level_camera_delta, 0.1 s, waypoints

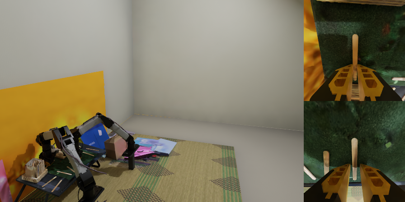R -574 833 1366, -9 99 8, 31 -5 95, 20. L -756 815 1322, -10 99 13, 98 12 -16, 7. Camera 855, 0 25 97, 100 0 0

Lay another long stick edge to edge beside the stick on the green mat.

R491455490499500500501 L496461503500500499496
